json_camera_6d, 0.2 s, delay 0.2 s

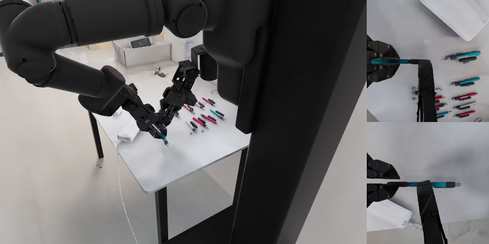R -94 9 1022, -42 81 40, -86 -21 -47, 10. L -82 46 966, 36 49 79, 83 -55 -4, 11. Camera 617, 1 -84 -54
{"right": {"position": [-0.094, 0.009, 1.022], "rotation": [0.303, 0.545, -0.782, -0.856, -0.206, -0.475], "gripper": 0.010}, "left": {"position": [-0.082, 0.046, 0.966], "rotation": [-0.424, -0.674, 0.606, 0.831, -0.555, -0.036], "gripper": 0.011}}

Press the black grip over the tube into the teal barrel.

{"right": {"position": [-0.094, 0.012, 1.022], "rotation": [0.306, 0.523, -0.795, -0.855, -0.217, -0.471], "gripper": 0.000}, "left": {"position": [-0.083, 0.046, 0.967], "rotation": [-0.424, -0.674, 0.604, 0.831, -0.555, -0.036], "gripper": 0.000}}
